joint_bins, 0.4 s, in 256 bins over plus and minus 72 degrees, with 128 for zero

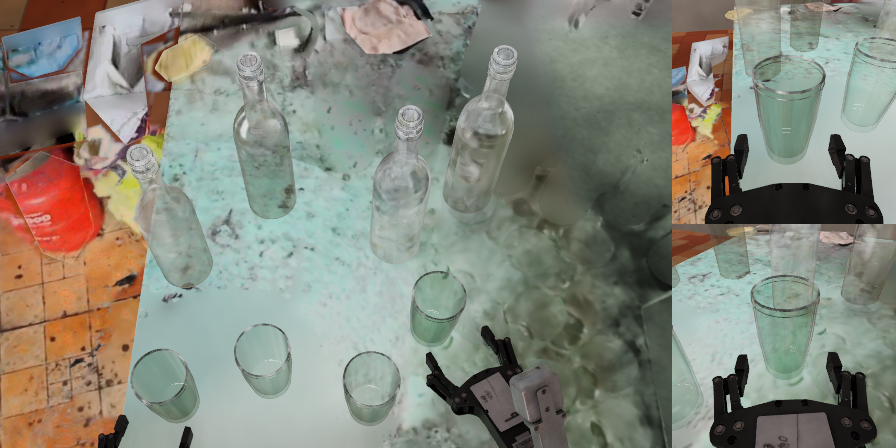R joints -20 11 -6 -90 6 -11 18, 430 -137 71, 88 43 -17, 44 -90 0, 70. L joints 42 3 -3 -101 -3 -20 -14, 328 220 69, 97 -15 -18, -16 -99 0, 70. Camera 145 0 862, 50 2 -86, 2 -100 -1

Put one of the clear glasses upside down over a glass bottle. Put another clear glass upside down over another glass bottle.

144 123 124 148 125 125 126 255 113 134 136 141 126 130 136 255
